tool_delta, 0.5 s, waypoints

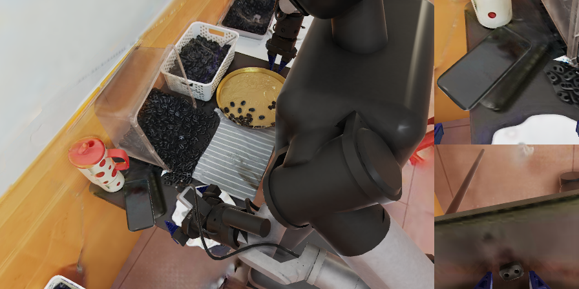R 235 865 871, -8 99 -11, 83 0 -56, 30. L -100 762 264, -71 54 45, 55 3 83, 103. Camera 879, 0 86 51, 100 0 0

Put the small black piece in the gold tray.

R499501492500500500470
